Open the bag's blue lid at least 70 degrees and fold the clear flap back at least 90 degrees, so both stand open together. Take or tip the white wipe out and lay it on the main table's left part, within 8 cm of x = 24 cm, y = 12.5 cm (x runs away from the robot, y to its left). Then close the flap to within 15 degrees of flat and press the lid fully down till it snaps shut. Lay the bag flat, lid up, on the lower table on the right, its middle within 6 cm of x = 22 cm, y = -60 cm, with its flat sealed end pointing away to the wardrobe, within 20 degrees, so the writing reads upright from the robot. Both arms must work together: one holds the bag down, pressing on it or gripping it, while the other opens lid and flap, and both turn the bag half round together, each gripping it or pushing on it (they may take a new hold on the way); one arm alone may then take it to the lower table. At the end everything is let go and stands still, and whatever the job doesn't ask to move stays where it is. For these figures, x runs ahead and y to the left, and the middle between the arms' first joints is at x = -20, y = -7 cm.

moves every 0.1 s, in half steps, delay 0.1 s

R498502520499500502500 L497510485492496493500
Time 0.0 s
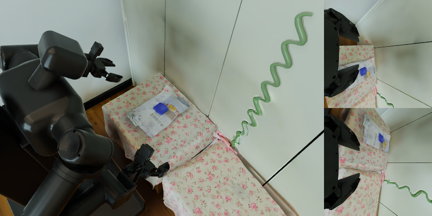C555 R503765365553559561575501434082e414696273 L452733467569560539550500413082e343717408

R497504539495502504500 L492518468483492489500
R495502577493502508500e553562524 L482542438468486480491
R492502603492504510500e570586547 L478550420456480472491e411424388
R492498619492500507500 L468570405451478473487e412404390
R489500624492500510500 L467572402451480473491
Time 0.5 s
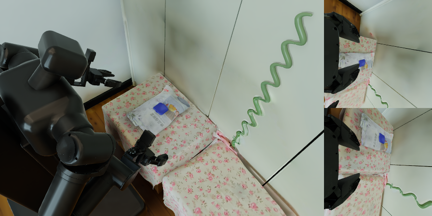C555 R501768379551567554573500431082e422707280 L450738455577554534556469423076e333708391

R491502621492502510500 L470568400450480470490
R491504621492504511500e554564630 L470566404450478470493e476420423
R490506618490504510500e589552612 L470566404450478470491e478432449
R497506614489502508500 L472564401452480471493
R500518609489502508500 L475562404452478471490
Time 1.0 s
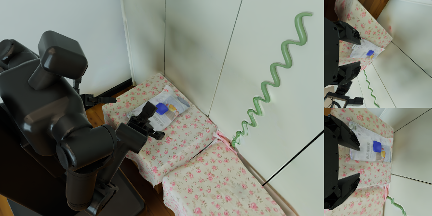C555 R498770409545577545570501428082e437724310 L444753431586543528551426456062e325689371

R498526608489502508500 L476558407451478469493e502476476
R496532603489502508500 L476560407453478470491e497490496
R496534603492502507500 L477560405453480470494
R498528579494500503500 L484546425464486478500
R498520554495500502500e556482549 L489532453475490487500e498512512
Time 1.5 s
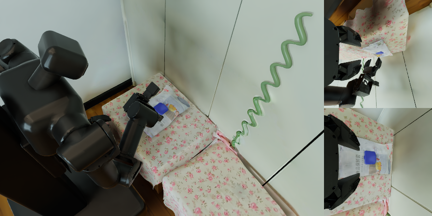C555 R496777435540584538568501427082e459725332 L438767409591530530531405500051e327685364

R497512526e535490524 L497512480489494492500e492510519
R503504506 L501504489
hold
hold
hold
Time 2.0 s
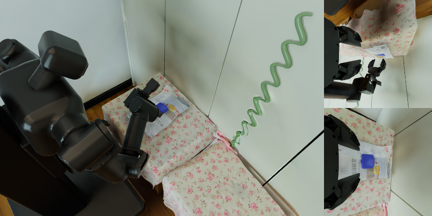C555 R496779440539585536568500426082e466723337 L437769404591528531526404509051e328688366

hold
R507514508 L504520497502500492500
R515528515 L506540497506498485500
R519542519e537488516 L512578495508496477495
R518550521e542484519 L518600492511496467495e583622557
R518540510 L519588494510496474500e580606562
R507526504 L521564495507500483500
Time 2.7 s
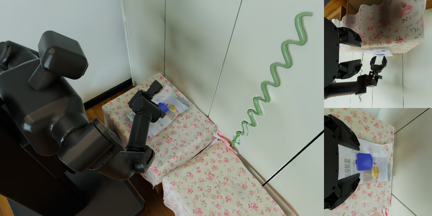C555 R500787444539585536568500426082e472721340 L438784403593506535506400502047e338703372

R502512501497498501475 L514532496502500492500
R499502502497498501475e514494503 L509510500
R498498504500500500478e512496500
R504502497501500498489
R502502496500500500489
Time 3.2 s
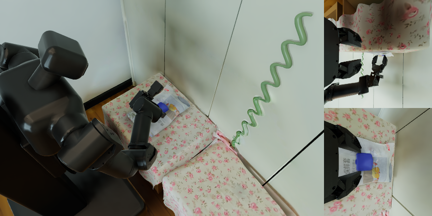C555 R500789445539585536568500427069e474720341 L441790403594500535500400500047e346712377

R502502496498500499489
R493502487498502499490
R484500480500504500490
R472502469500506500490 Le491506525
R465502465500508500490e500508466 Le487508532
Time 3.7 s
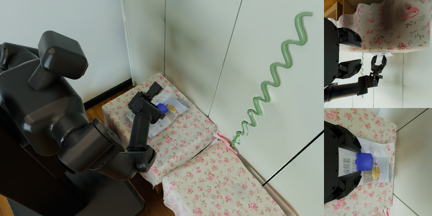C555 R499789442540585535566499425069e473721338 L441790403593500536500400500047e346712377

R458502461501508503490e501508460 L501500494
R457500458500506500490
R451502457499508502490 L496502503
R449502456501510503490 L497502501e491508534
R451502455502510501490 Le490510540
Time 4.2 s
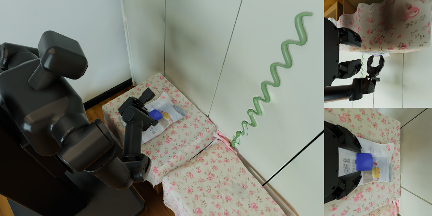C555 R490789431543585531559499420069e469723329 L441790403593500536500400500047e345713380

R451502455501508503490e484506459 L503500495
R454502459501506503490e490504465
R458500464500506500490 L496502503
R463500471499506502490 L496502503e496508528
R468502476501504503490 Le496508532
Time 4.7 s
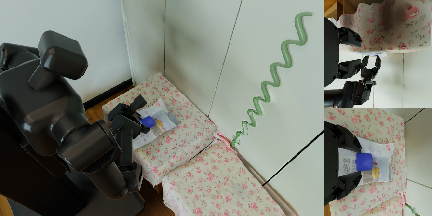C555 R481789421546585527553499415069e464725320 L441790402593500536500400500047e344714384

R483502486 L502498496
R489500494
R494500499
R494500499
R494500499
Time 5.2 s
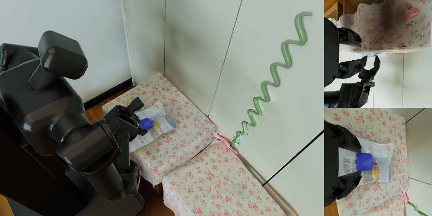C555 R478789419546585527551499414069e462725318 L441790402594500535500400500047e343714387

R496500500
R496500500
hold
hold
hold
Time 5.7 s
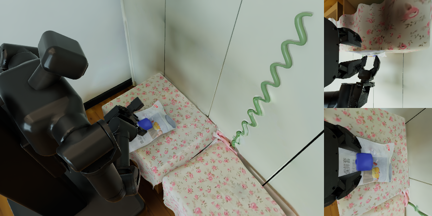C555 R477789418546585527552500414069e462725318 L441790402594500535500400500047e343715388

hold
L511500504500500500494
L521502507500500500494
L540500515501500498492
L553502515500500500494
L547500514e523516521
L534498509e516514525
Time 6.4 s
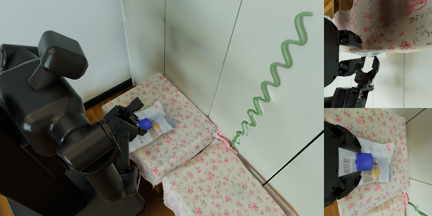C555 R477789418545585527552500414069e462725318 L448791406593500536500400500039e347717389

L517500502500502500462
L506500497500502500462
L499502497500500500472
L500502500500500500483
L501500498500500500482
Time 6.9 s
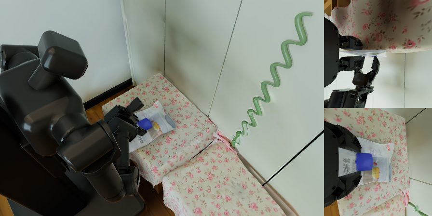C555 R477789418545585527552500414069e462725318 L451791406594500535500400500019e348718392

L501500498500500500482
L501500498500500500482
R502496501
R504492502
R504480505
R508468507
R517456514 L499504502e499504518
R524450522 L496508503e500504521
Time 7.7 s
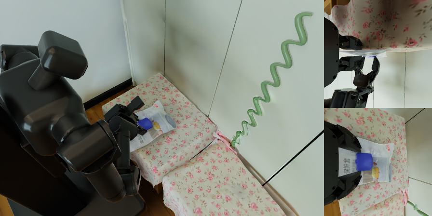C555 R478786418545585526552499414069e463725318 L452790406594499535499400500019e348718392

R536452526 L499504502
R543456530 L496504500
R553464533 L495502497
R556472535 L496502495
R556484531 L498500495
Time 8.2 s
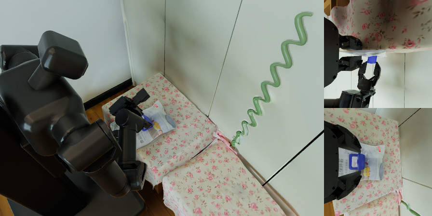C555 R486778424544586527553499415069e468724324 L452791407593500536500400500019e349719394

R551494528 L500498496e501504519
R540500522 L499498497e502504522
R534502516e530490516
R524498511501504498514e524492511
R515494506501504498511
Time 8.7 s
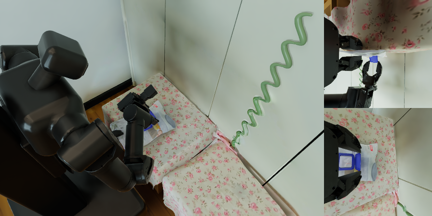C555 R494779428545585526551499414070e473723328 L451791406594500535500400500019e349719396

R504496505501502498508
L502498505
L502498505
L502498505
L503500504
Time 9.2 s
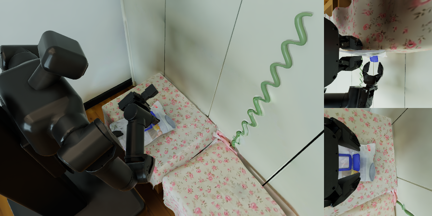C555 R495778429546585526551499414079e473722328 L451791406594500535500400500019e349719397

R484500491
R469500481
R439508465499488502481
R425514454499478502481
R435516460500474500484
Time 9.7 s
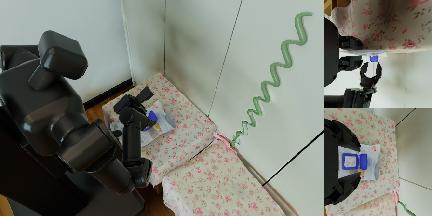C555 R487779424545585528555499416072e472723324 L452791406594500535500400500019e349719397

R452514471500476500492 Le501502514
R476506485500486500500 Le501502514
R491502495
hold
hold
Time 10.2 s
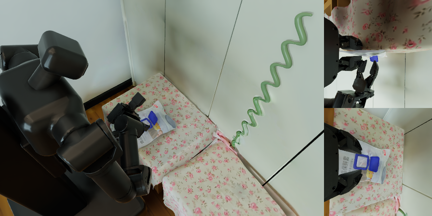C555 R479781420540585534565500424060e473723316 L452791406594500535500400500019e349720398

hold
hold
hold
hold
hold
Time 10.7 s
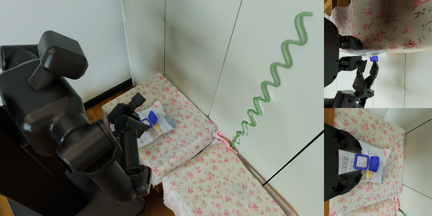C555 R479781420540585534565499424060e473723316 L452791406594500535500400500019e349720398

R500512500
R502526501
R502530496
R500526496
R499516502
R497508505
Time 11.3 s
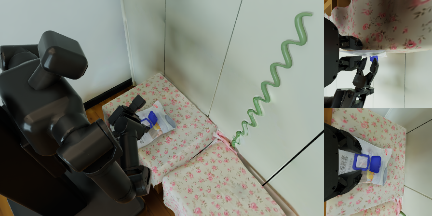C555 R480786420540585534566500425060e472723316 L452791406594500535500400500019e349720398

R492498514
R492492519
R491482520
R489474519
R486470526
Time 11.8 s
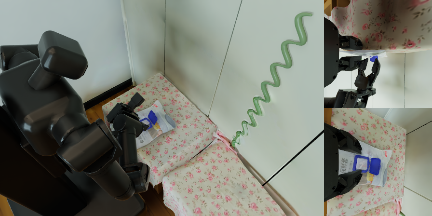C555 R478784422541585533565499424060e471724320 L452791406594500535500400500019e349720399

R483472532
R481478535
R481486535
R482498533
R485508531
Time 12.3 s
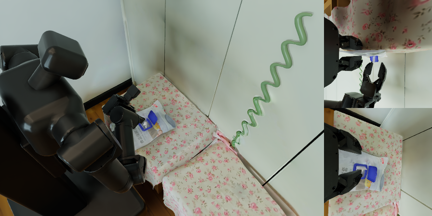C555 R473779431540585534566500424060e468724327 L452791406594500535500400500019e349720399

R488514523
R489516519
R506498494
R517478468e528498470
R535468428e538496430
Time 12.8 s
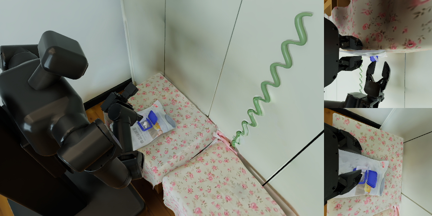C555 R471780433540585534566499425060e467724329 L452791406594500535500400500019e349720399

R542462402
R534472413
R521480441
R508490473
R502496492e489502487
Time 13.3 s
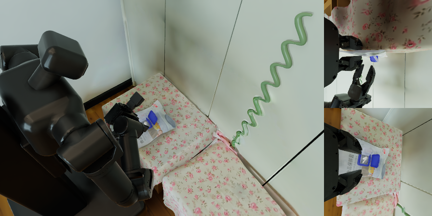C555 R479774414540585534566499424060e475722312 L452791406594500535500400500019e349720399

Re487504495
hold
hold
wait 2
R512498482503496499500 L499478502509502505490
R526496462503494499500 L497456505518502512490
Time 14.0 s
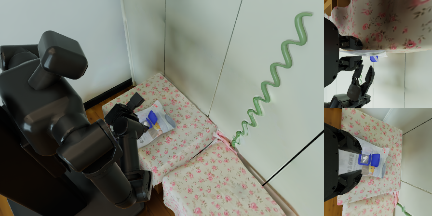C555 R479773413540585535566500425060e474721309 L452790406594501535501400499019e348719399

R550494425502494496500 L492444507530504516490
R562490404505490496500e532448383 L493442505536506517490
R571490391504490493500e534428371 L492444514543506521490
R569488390503492495500 L491446520548506524490
R552490417502494496500 L488444534555504528490
